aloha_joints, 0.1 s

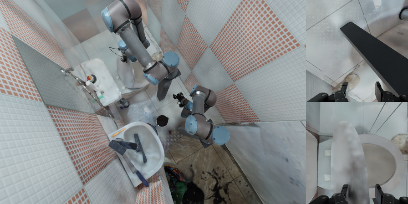R joints 11 -30 128 -189 -90 -169, 208 -667 848, 0 0 -100, -100 0 0, 50. L joints -52 42 71 -228 -55 -8, -100 -153 494, 7 -67 -73, 80 -40 45, 50. Camera 332 32 2267, -8 -14 -99, -86 51 0
[-0.903, 0.726, 1.240, -3.982, -0.955, -0.139, 0.57, 0.188, -0.518, 2.243, -3.306, -1.575, -2.943, 0.57]

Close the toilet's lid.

[-0.903, 0.726, 1.240, -3.982, -0.955, -0.139, 0.57, 0.079, -0.489, 2.311, -3.404, -1.575, -3.052, 0.57]
